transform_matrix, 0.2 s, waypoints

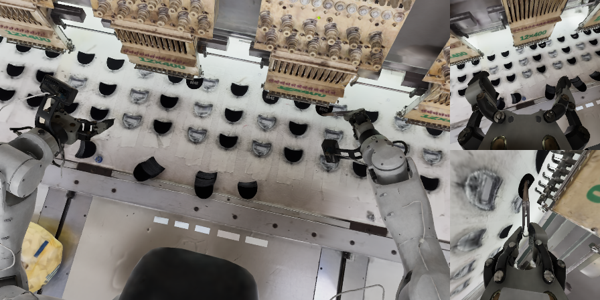R 660 -313 70, 73 30 -61, 44 48 76, 13. L 464 346 265, 80 -22 -56, -27 -96 -1, 120. Camera 180 -44 1194, 26 6 -96, 21 -98 0
right matrix: -0.521 0.438 0.732 0.660 0.824 0.482 0.298 -0.313 -0.222 0.759 -0.612 0.070; gripper: 0.013
left matrix: 0.538 -0.267 0.800 0.464 -0.156 -0.964 -0.216 0.346 0.828 -0.009 -0.560 0.265; gripper: 0.120

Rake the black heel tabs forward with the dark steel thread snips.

right matrix: -0.520 0.439 0.733 0.683 0.825 0.481 0.298 -0.313 -0.222 0.759 -0.612 0.065; gripper: 0.000
